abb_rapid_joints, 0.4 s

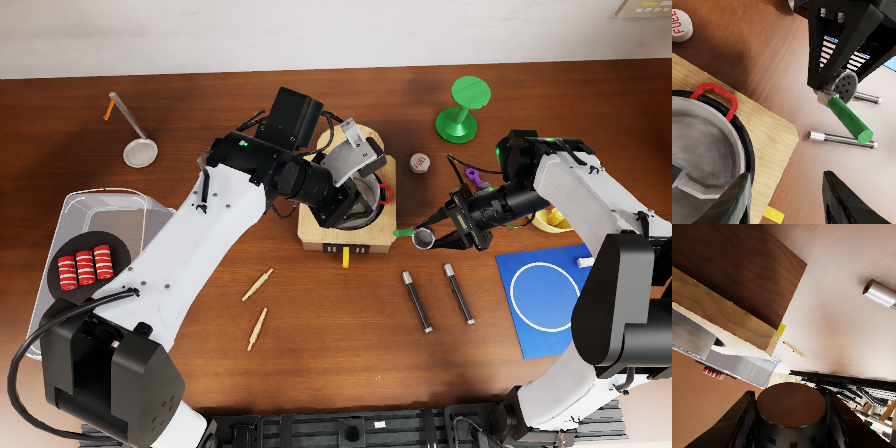R joints -3 109 74 -69 -49 44, 307 -140 115, -10 76 -64, -82 -43 -39, 35. L joints -25 103 87 -49 35 26, 335 -22 193, 4 -68 -73, -87 -38 30, 35. Camera 67 26 796, 36 -1 -93, -4 -100 0
T_ROB_R: MoveAbsJ [-3.4,108.8,74.4,-68.5,-48.6,43.6], vmax, fine, tool0;
T_ROB_R: g_MoveTo 35.0;
T_ROB_L: MoveAbsJ [-25.2,103.0,87.0,-49.1,35.2,25.6], vmax, fine, tool0;
T_ROB_L: g_MoveTo 34.8;

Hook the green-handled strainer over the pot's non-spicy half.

T_ROB_R: MoveAbsJ [-3.4,108.8,74.4,-68.5,-48.5,43.6], vmax, fine, tool0;
T_ROB_R: g_MoveTo 0.0;
T_ROB_L: MoveAbsJ [-26.0,99.9,83.1,-46.3,36.0,46.6], vmax, fine, tool0;
T_ROB_L: g_MoveTo 33.7;
